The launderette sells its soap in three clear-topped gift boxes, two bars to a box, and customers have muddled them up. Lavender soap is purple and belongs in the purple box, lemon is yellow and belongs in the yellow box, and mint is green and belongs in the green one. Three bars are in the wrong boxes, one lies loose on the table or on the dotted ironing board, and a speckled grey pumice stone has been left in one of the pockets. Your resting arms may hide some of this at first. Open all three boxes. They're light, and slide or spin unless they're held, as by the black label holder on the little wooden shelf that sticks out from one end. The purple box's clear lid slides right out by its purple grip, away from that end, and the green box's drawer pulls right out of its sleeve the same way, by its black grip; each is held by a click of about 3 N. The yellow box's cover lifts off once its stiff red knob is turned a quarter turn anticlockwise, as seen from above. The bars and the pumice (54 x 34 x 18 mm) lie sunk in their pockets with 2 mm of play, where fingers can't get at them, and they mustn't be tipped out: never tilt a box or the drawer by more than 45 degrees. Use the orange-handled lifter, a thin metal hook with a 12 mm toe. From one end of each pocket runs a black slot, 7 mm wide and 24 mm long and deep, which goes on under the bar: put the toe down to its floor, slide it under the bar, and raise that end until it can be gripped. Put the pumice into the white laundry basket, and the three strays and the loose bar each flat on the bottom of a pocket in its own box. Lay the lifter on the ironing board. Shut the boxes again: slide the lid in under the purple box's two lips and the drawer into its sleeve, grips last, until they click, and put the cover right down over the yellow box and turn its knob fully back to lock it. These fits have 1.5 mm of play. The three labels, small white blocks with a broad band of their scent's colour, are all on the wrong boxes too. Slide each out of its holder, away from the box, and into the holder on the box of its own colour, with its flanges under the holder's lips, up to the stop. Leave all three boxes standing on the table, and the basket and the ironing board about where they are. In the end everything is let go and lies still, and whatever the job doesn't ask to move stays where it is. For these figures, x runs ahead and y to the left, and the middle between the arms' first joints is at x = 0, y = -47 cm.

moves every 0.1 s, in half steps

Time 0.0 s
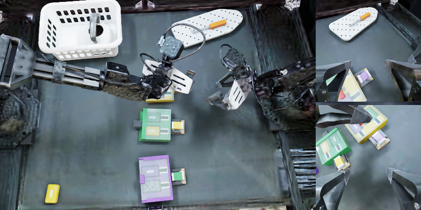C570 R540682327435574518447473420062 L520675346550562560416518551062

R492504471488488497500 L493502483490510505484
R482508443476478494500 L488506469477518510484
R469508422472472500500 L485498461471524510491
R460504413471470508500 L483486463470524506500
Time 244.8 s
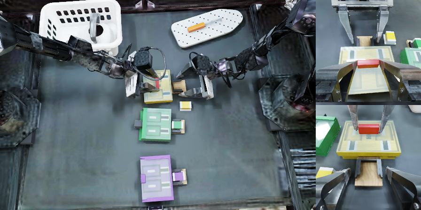C570 R517705343416553492509500400061 L501698342578562496500506600038

hold
hold
R510476495498502498481
R521454487498502498481
R531444460502506498489
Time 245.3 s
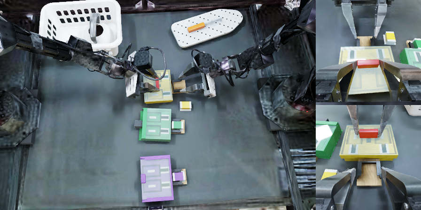C570 R519700343416553494507500400044 L501698342579562496500506600038

R539452433506510496500
R538470412501512492500
R538482410495512490500
R524510440495510492500
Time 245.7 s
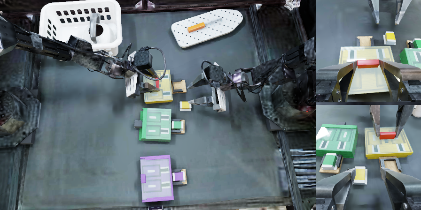C570 R524694328417556499502501400043 L501698342579562496500506600038

R511532463496506494500
R503530488498504496500
R502518496
R502508498
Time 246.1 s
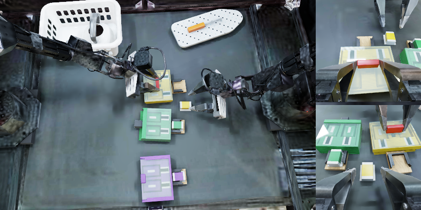C570 R525698326418557500499500400043 L501698342579562496500506600038

R502504498
R502504496
R502504496
R502504498
R502504498
R502504498
hold
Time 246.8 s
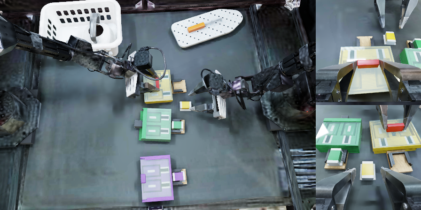C570 R525698326419558500500500400043 L501698342579562496500506600038

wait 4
R494512500
R490526499
R486528499
R480522501
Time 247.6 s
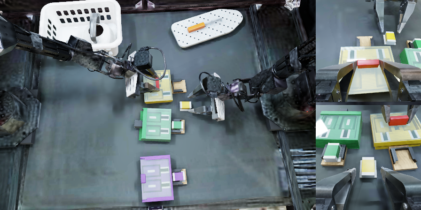C570 R525703325419559500500500400043 L501698342579562496500506600038

R482510499
R488500501
R490496501
R490494501
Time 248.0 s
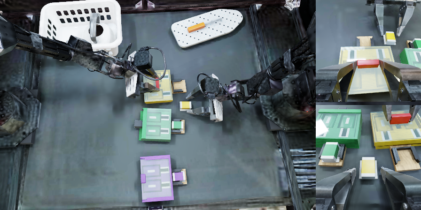C570 R524704325419559500500500400043 L501698342579562496500506600038

R492494501
R492494501
R494494502
R496496500
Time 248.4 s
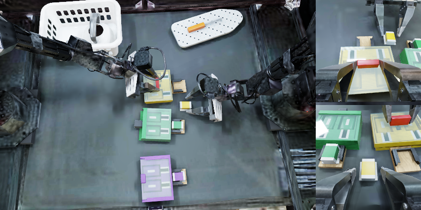C570 R523704325419559500500500400043 L501698342579562496500506600038

hold
R498498500498500502460
R498498500498500502460
R500498502500500500472
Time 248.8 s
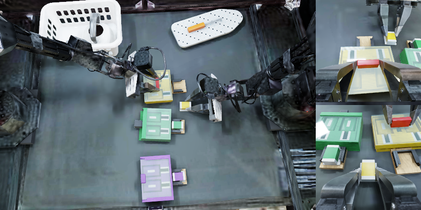C570 R523704325418558499501500400023 L501698342579562496500506600038

R500500502498502500478
R500500502500502500478
R500498502500502500478
hold
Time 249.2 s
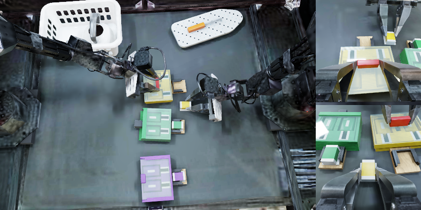C570 R523704325419558500500499400023 L501698342579562496500506600038

hold
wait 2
R502486500
R506472500
R510462505
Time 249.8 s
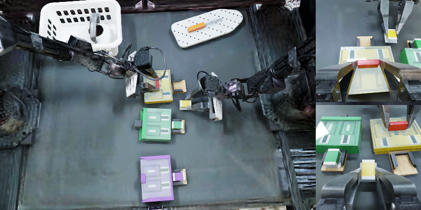C570 R523701325418558500499499400023 L501698342579562496500506600038

R515460511
R525476540500496498490
R533490567502492500490
R538506585502492498490
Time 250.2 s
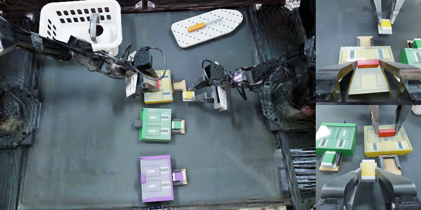C570 R526695333417556498502500400023 L501698342579562496500506600038

R538512585500490496490
R528526562498490496490
R513538543498490496490
R503528516498492498490
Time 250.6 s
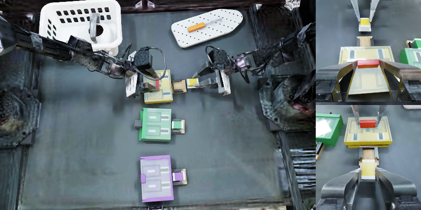C570 R529698344418558494507500400023 L501698342579562496500506600038

R500516504
R500508500
R502506500
R502506500
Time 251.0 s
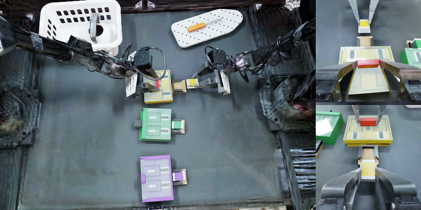C570 R529699344419558493508500400023 L501698342579562496500506600038

R502504500
hold
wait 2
R492504499500498500490
R486506501500496498490
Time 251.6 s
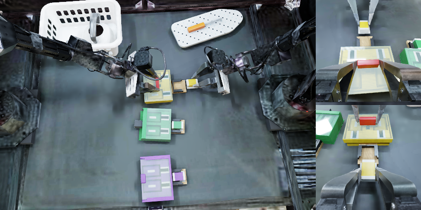C570 R529700345419558493508499400023 L501698342579562496500506600038

R484508497
R484510495
R490508493
R492504493
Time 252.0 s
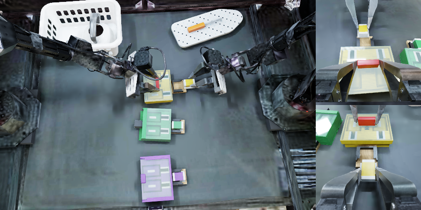C570 R527701345419558492509499400023 L501698342579562496500506600038

R496500494
R498500494
R499500492
R498500494
R500500494
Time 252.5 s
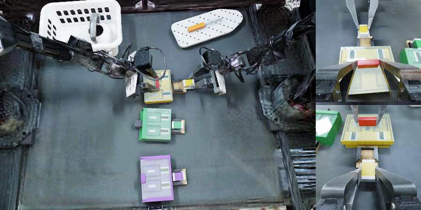C570 R526701345419558492509499400023 L501698342579562496500506600038

hold
hold
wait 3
R494498500
R490500499
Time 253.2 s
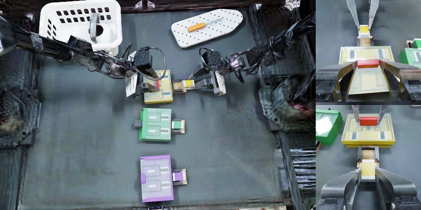C570 R526701344419559492510499400023 L501698342579562496500506600038

R488500499
R486500501
R484502499
R488502499
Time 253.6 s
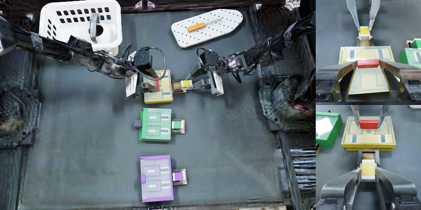C570 R524701344419558492510500400023 L501698342579562496500506600038

R486504499
R486504501
R484502501
R484502499
